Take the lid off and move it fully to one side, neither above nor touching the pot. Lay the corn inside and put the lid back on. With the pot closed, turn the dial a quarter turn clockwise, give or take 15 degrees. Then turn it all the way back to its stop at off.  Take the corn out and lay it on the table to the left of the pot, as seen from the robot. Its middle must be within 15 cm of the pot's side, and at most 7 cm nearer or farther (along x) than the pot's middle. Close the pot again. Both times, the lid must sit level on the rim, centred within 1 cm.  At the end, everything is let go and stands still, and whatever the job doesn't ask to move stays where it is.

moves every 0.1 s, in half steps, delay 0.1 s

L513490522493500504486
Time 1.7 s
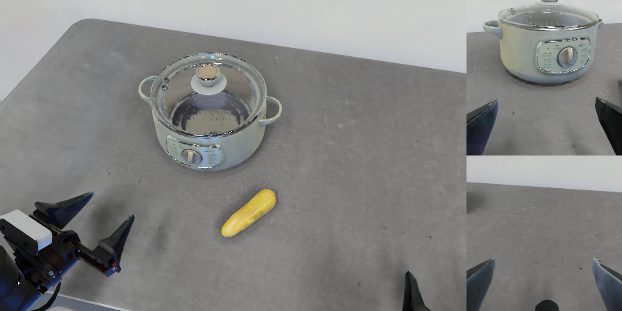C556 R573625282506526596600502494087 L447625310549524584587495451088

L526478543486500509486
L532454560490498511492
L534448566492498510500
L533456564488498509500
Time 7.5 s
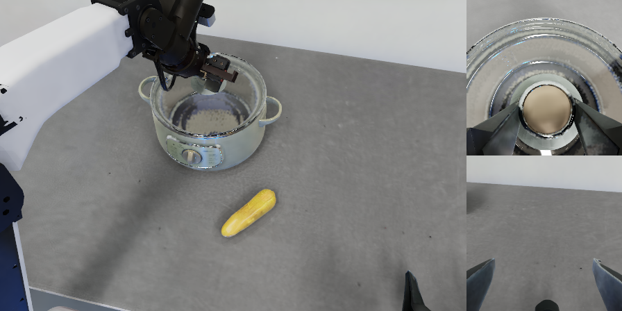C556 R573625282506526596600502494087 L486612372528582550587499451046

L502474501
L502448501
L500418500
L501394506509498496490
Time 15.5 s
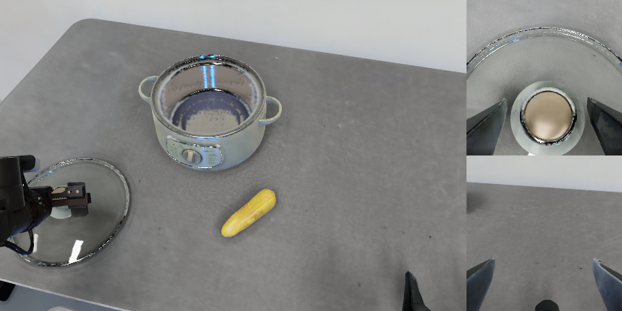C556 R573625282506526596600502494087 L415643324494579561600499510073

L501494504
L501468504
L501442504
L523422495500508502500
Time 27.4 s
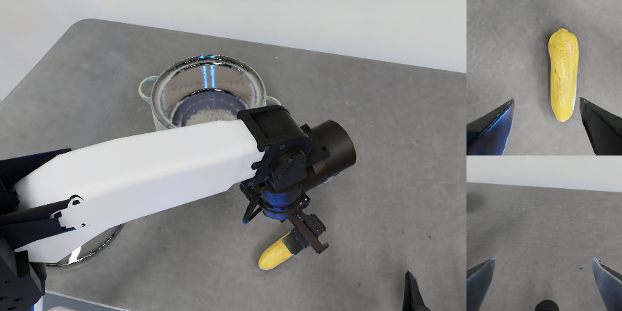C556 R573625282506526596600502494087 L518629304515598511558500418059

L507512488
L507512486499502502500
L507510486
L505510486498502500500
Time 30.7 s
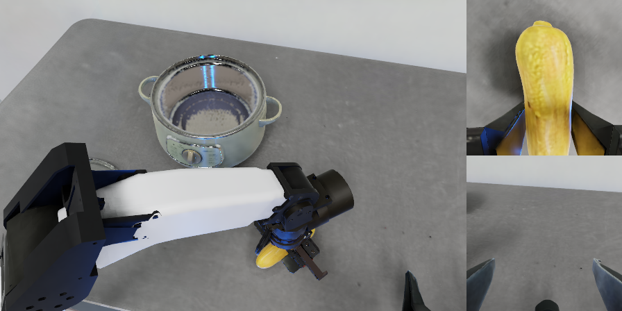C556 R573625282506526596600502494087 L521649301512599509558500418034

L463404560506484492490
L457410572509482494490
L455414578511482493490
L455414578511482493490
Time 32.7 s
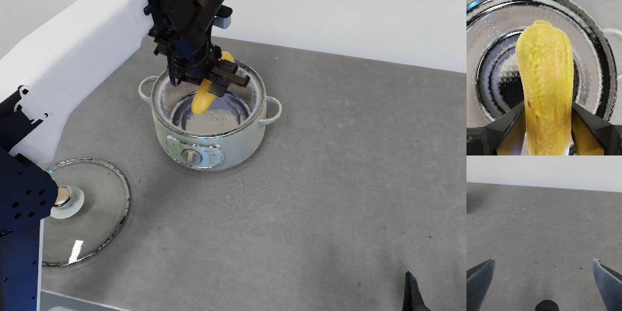C556 R573625282506526596600502494087 L488609363520592535587500450034

L489498523
L490498521
L492496520503500497490
L492496518
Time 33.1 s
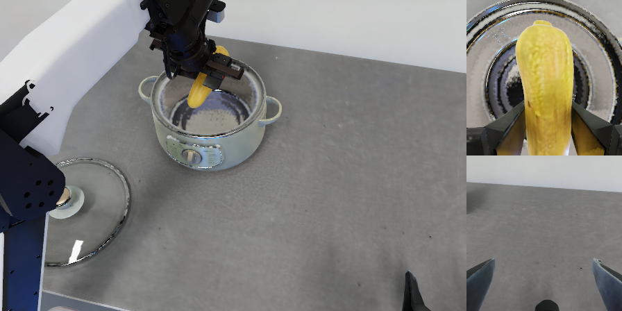C556 R573625282506526596600502494087 L486610367520592535587500452034

L494496520
L494496520503498497490
L493496516
L496494511
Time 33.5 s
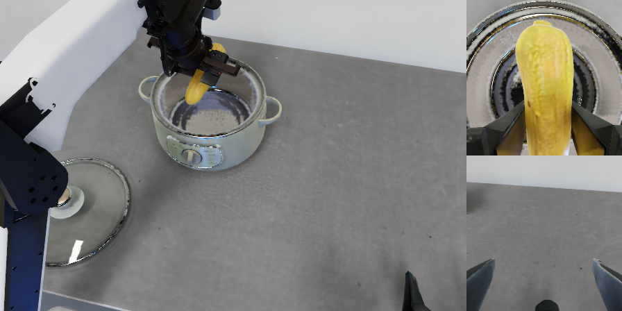C556 R573625282506526596600502494087 L485611370520591536588500452034

L500494508
L501494506
L501494506
L501494504
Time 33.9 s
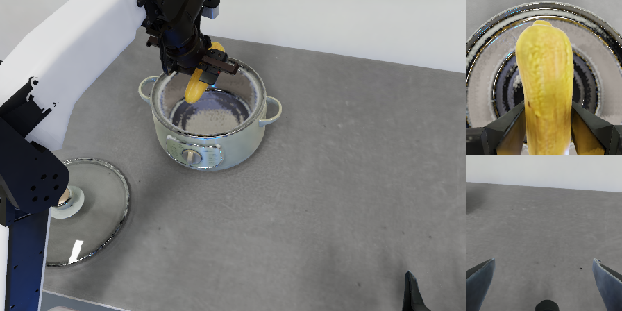C556 R573625282506526596600502494087 L484611370520591536588499453034

L499494504
L499494504
L501496504
L501496504
L499494504
L499494504
L501496504
L500496502
L501522504497500503490
L501548506493500504490
L501572506487502507490
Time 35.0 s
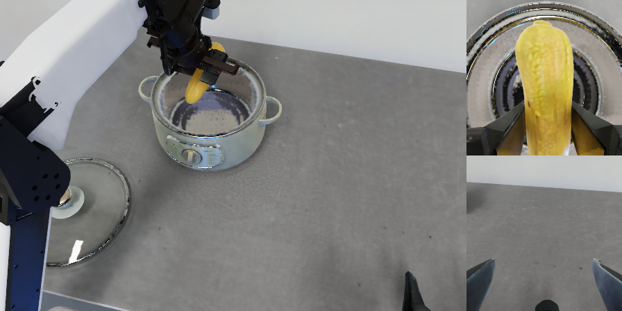C556 R573625282506526596600502494087 L485613371519592535588499453034

L501576506485502508490
L501562506487500507490
L499560504485500508490
L499562502482500510490
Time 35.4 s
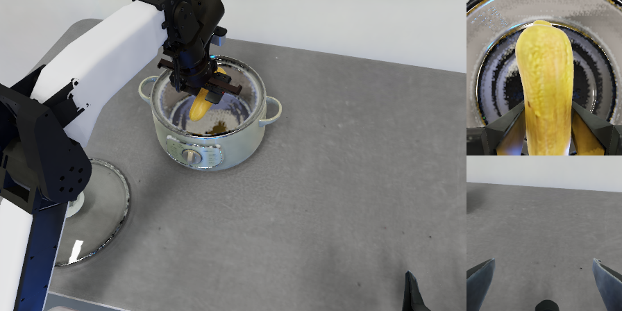C556 R573625282506526596600502494087 L485627371514596526588499453034

L498544499485502508490
L495534495489500507490
L498522499493500504490
L498528500495500503490
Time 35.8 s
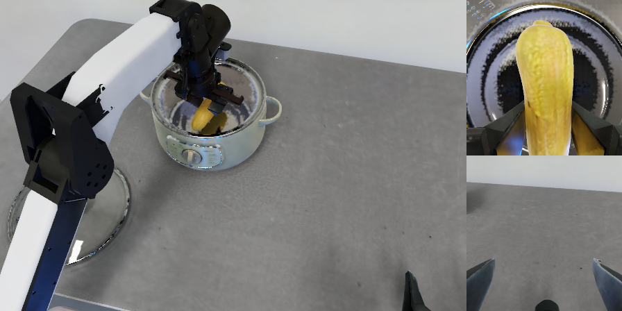C556 R573625282506526596600502494087 L485636371510598518588500453034

L496532499
L498516500498502500527
L499502504502502500527
L499496504502500500522
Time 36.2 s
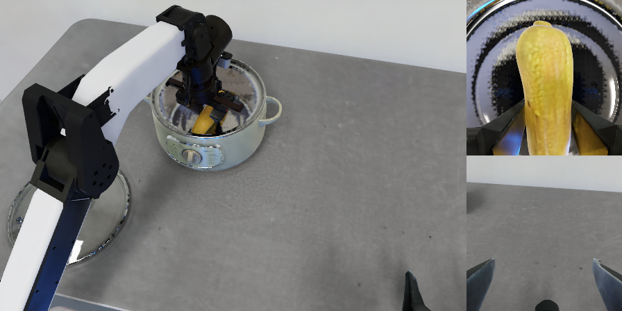C556 R573625282506526596600502494087 L485641371508599515588500453046

L499496502502500500505
L499496502
L499494502
L499492502
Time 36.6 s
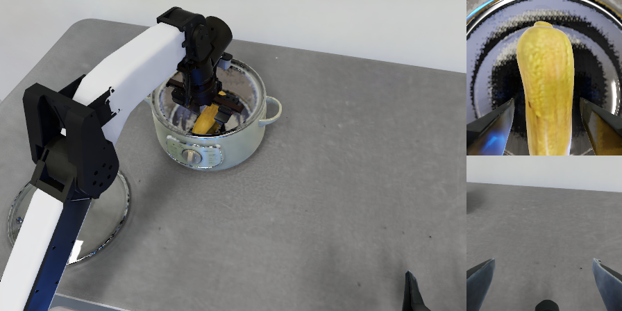C556 R573625282506526596600502494087 L485642371508599515588500453059

L499466502509500496500
L499440502516500490500
L498404499529500485500
L494388491535500482500
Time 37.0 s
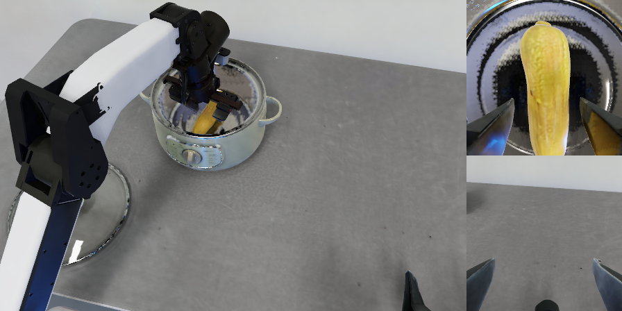C556 R573625282506526596600502494087 L484636370511597520588500453059

L480386476537500481514
L471394462535498482514
L457428459524494488508
L450456460517490492500
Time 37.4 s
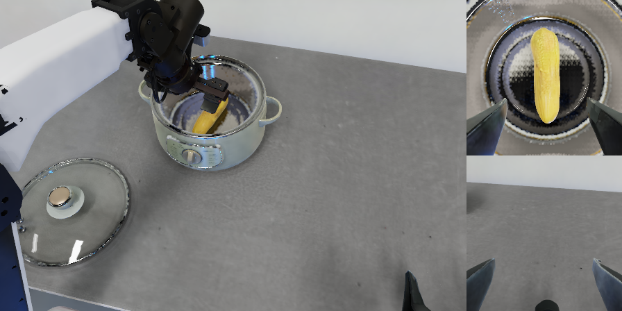C556 R573625282506526596600502494087 L480617363521590538588499453072

L443478460509486496500
L441484458510486498500
L439486459510486498500
L439490459508486498500
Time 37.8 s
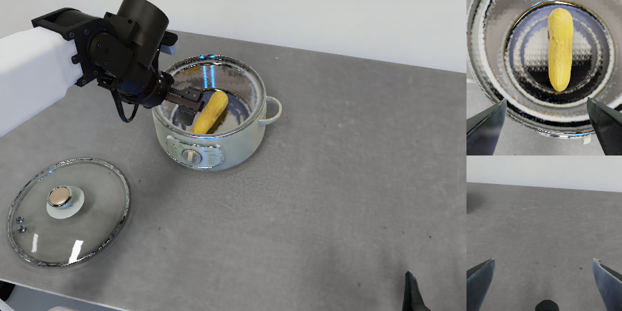C556 R573625282506526596600502494087 L469614353520588544591500460073

L462488478506490499500
L462492476506490499500
L451498466506486499500
L439498457506482499500
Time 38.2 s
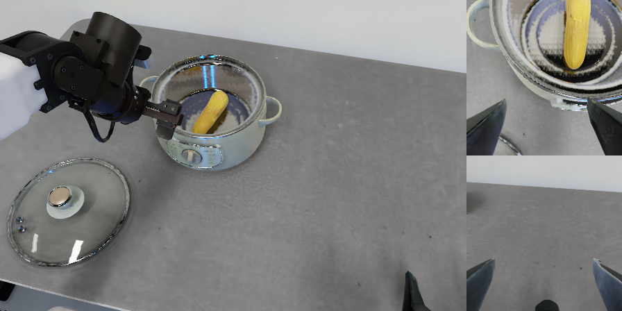C556 R573625282506526596600502494087 L460615346517587546594500466073

L462492478508488498500
L462498476506490499500
L452506468506486499500
L439508459506482499500
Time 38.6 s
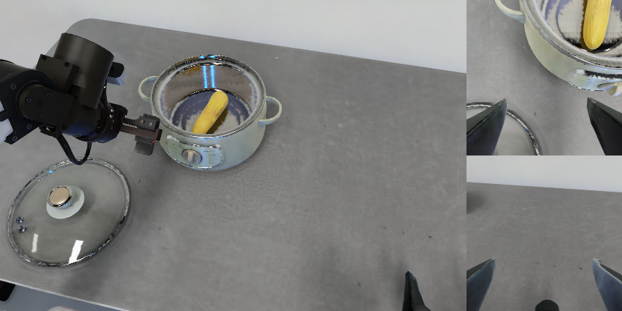C556 R573625282506526596600502494087 L452616339513586549596500474073

L462500478508488498500
L462502478508488498500
L452508470508486498500
L441512460506482501500
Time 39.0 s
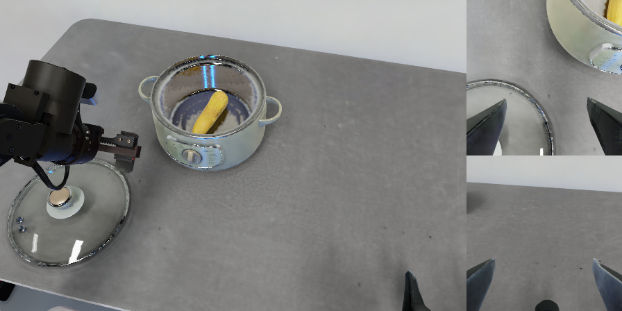C556 R573625282506526596600502494087 L443619333510585551598500482073

L462502478506488501500
L462504478506488501500
L451510466508486498500
L441514458508484498500
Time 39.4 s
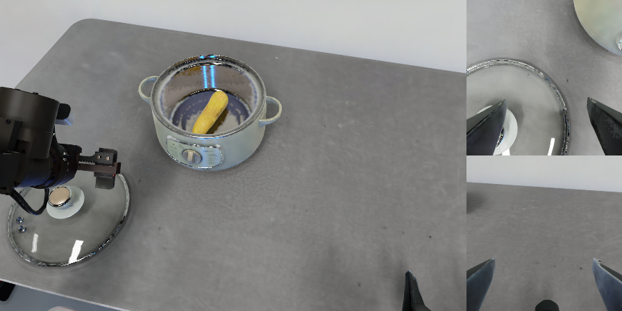C556 R573625282506526596600502494087 L434622326504584553600500491073

L464504478506490499500
L468504479506492501500
L463506474506490501500
L460508470506490501500
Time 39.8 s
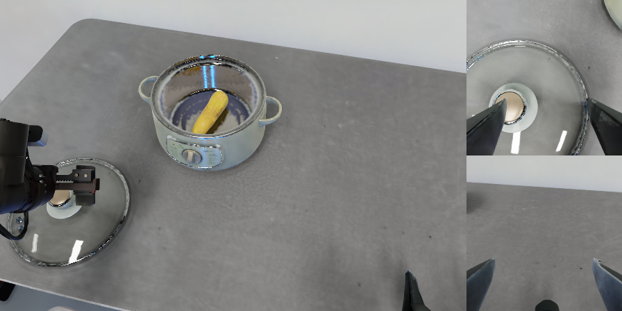C556 R573625282506526596600502494087 L426625320500583555600500500073

L467506475504492499500
L477504481
L482502486504496499500
L485500487
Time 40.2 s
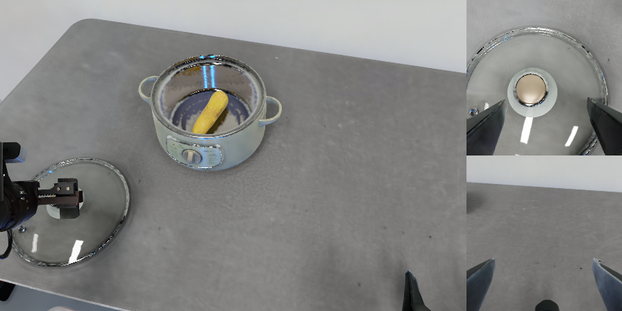C556 R573625282506526596600502494087 L420627316497583556600499506073

L485500489504498501500
L488498491502498501500
L490498492
L490498492504498501500
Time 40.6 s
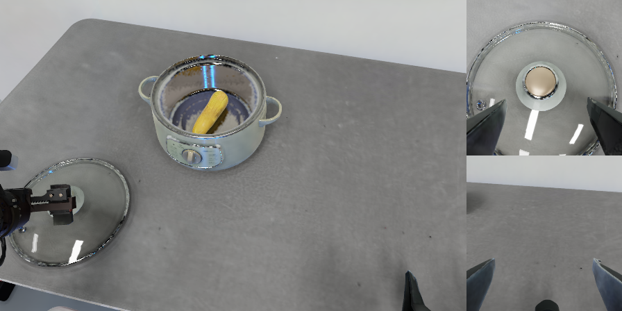C556 R573625282506526596600502494087 L417628314495582556600500509073

L489500490
L493496496
L498494499
L500494500
